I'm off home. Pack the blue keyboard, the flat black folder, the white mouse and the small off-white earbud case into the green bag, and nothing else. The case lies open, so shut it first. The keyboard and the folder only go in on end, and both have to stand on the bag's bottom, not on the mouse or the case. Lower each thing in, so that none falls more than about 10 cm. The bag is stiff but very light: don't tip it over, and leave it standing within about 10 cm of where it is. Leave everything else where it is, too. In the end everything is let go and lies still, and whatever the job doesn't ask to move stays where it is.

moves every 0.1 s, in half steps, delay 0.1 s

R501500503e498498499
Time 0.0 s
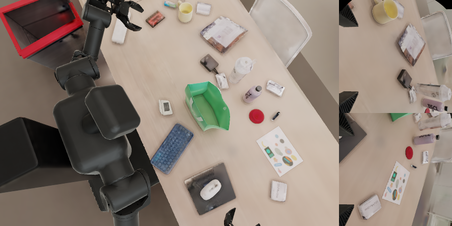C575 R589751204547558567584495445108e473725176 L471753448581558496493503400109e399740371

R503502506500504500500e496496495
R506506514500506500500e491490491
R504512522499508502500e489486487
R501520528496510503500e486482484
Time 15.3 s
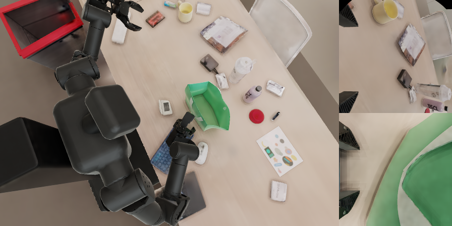C575 R530805311531585543582500443072e496741208 L471753448581558496493503400109e399740371

R476506439484516512500
R474510429482520517500
R468512424480520521500
R471514435482518517500
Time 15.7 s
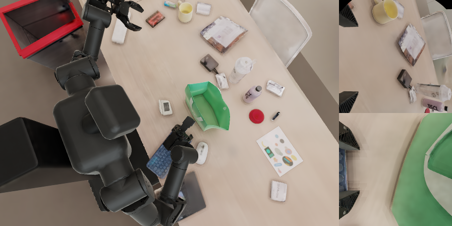C575 R527804300528591531574500433072e491742206 L471753448581558496493503400109e399740371

R474516447485514515500
R481502472493506510500
R491488491
R498480499
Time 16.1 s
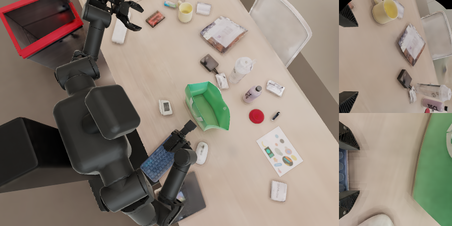C575 R523804292523595521569500428072e489743206 L471753448581558496493503400109e399740371

R506476506e528488495
R506484506e524488493
R504494500
hold
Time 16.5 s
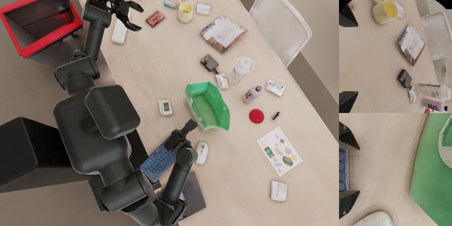C575 R524801292522595521569500428072e492742206 L471753448581558496493503400109e399740371

hold
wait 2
R500478500
R500458500
R504456488506498492500
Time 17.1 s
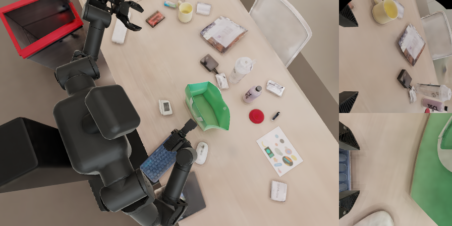C575 R523798292522595521569500428072e493741204 L471753448581558496493503400109e399740371

R503460474513494484500e500464428
R486486442510490473500e463452392
R476506421506488463500
R453516414501488464500
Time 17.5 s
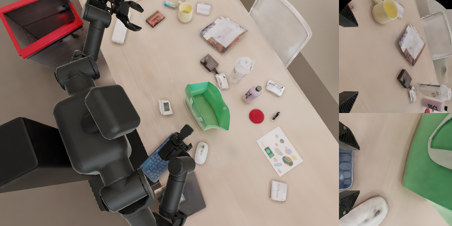C575 R525791286537588530572493431072e490734191 L471753448581558496493503400109e399740371

R449514409497486464500
R437512414492482464495
R434510415489480465495
R423508423488474464494
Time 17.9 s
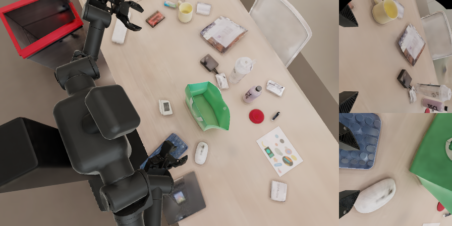C575 R518791267563570535572466439069e480715170 L471753448581558496493503400109e399740371

R426506422485472460500
R417502426483468459495
R412496430482466454500
R411496441481466456495
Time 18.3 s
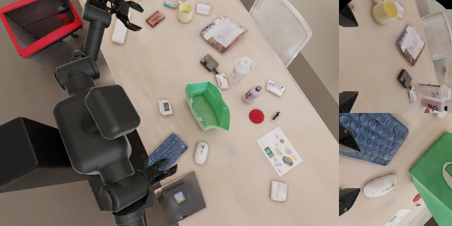C575 R508788256575550543566439457064e480705164 L471753448581558496493503400109e399740371

R414496449481466458500
R414492454481464456495
R406494454479462455500
R401502456477462454500e445504498
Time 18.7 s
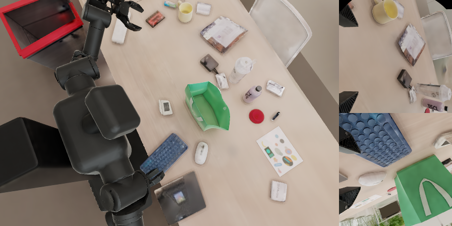C575 R491784246576529558547414482059e474704163 L471753448581558496493503400109e399740371

R401508456476460451500e436508500
R411528455479468455500
R422544458481472458500
R454566480488482476500
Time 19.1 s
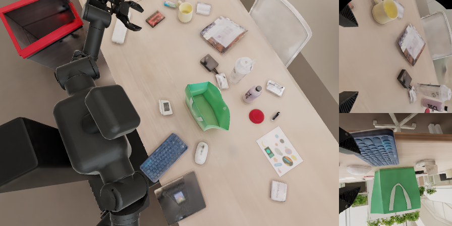C575 R470787237564512576511401506058e463709165 L471753448581558496493503400109e399740371

R485586494494492490500
R502570505499498493500e459548535
R505554507e464534529
R504530500
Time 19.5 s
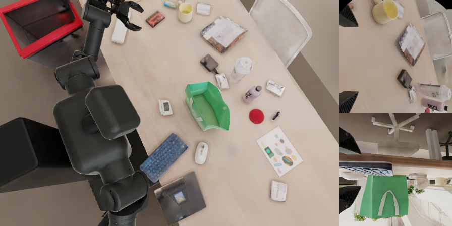C575 R468800237562510578507401508058e456717170 L471753448581558496493503400109e399740371

R503510499
hold
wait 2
R511502513506500497500
R521504525511500492500
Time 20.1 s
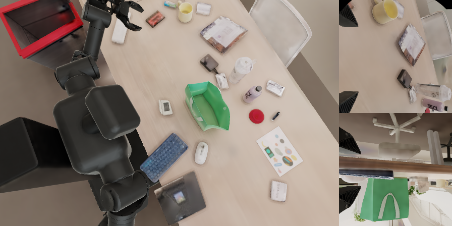C575 R469803237562509578506400507058e454720173 L471753448581558496493503400109e399740371

R536502539509502491500
R541502547508502493500
R535498544506500494500
R530500537505500496500e491508509
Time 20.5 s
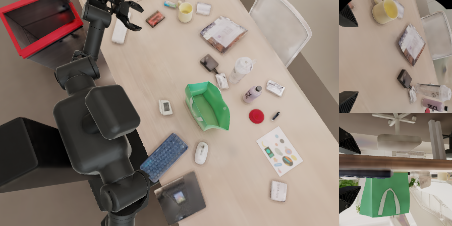C575 R475803245563502578501400502058e454723175 L471753448581558496493503400109e399740371

R517498518503500499460e486502504
R506500501500502500460
R496498498500500500460
R496498498500500500470
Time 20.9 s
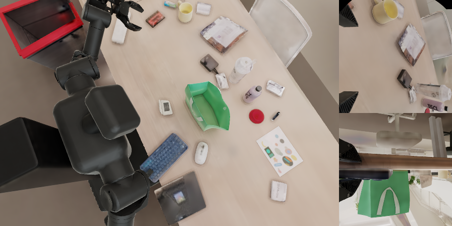C575 R479803248563500578500400500024e453724176 L471753448581558496493503400109e399740371

R496500498500500500481
R498498499500500500484
R498498499500500500484
R498500499500500500484
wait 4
R498476499
R496454498
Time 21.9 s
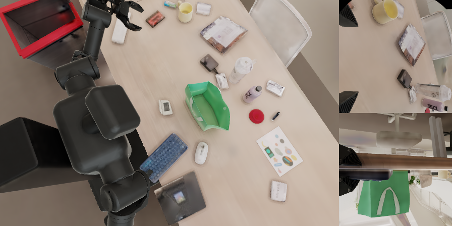C575 R478803248563500578500400500016e453723175 L471753448581558496493503400109e399740371

R518418492501510498490
R542396484501520498490
R572392475501532498490
R590398471500538500490e498432465
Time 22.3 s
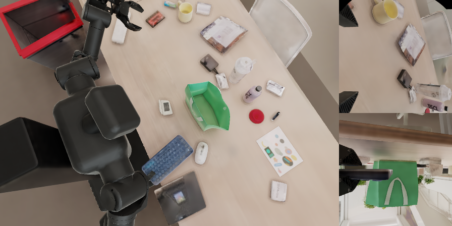C575 R485787245571501570499400502016e455713168 L471753448581558496493503400109e399740371

R611418471499540502490e498446474
R624436467496542503490
R633450480495536504490
R637454494497532505490
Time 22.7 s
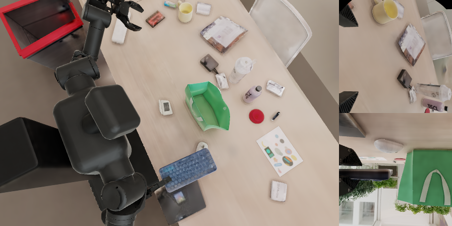C575 R508773238588506546504400505016e456704163 L471753448581558496493503400109e399740371

R642460510500524509490
R643460525502518510490
R645456539503512511490
R642454549504510514490
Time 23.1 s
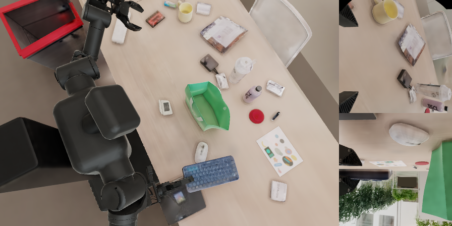C575 R535770240594518530517402507016e465704163 L471753448581558496493503400109e399740371

R640446557502506517490
R640440561503502520490
R632422564502500522490
R624410564499498522490
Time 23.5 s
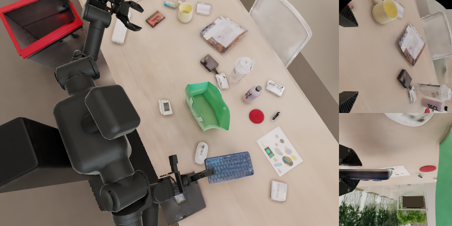C575 R561766249589539525538408508016e482707166 L471753448581558496493503400109e399740371

R606398561499496522490
R591392551499496522490
R575388547500496525490
R564386541499498527490
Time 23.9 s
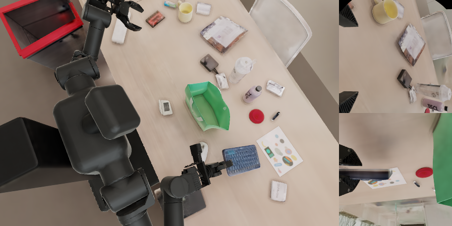C575 R577754258574562525562422512016e502702171 L471753448581558496493503400109e399740371

R561374539502498526490
R560364541506498526490e564472541
R554344538510496519490e558472540
R546336536515496515490
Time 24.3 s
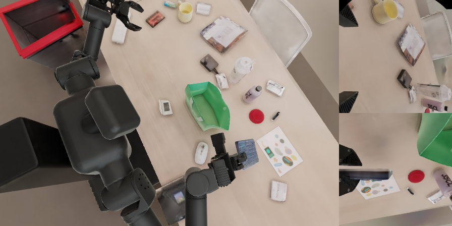C575 R585735265554580526580442514016e516695179 L471753448581558496493503400109e399740371

R533332536515492510490
R522336539515488506490
R501342548517484502490
R486350556520480501490
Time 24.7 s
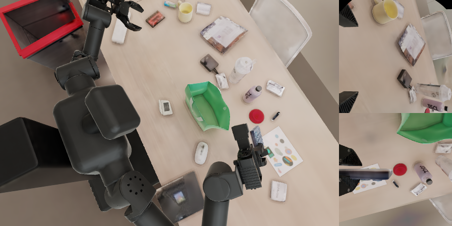C575 R588705273542583536585450515016e526689187 L471753448581558496493503400109e399740371

R462360562520476504490
R450364559520474506490e526448532
R428380562518470509490e522440530
R417390558514470512490
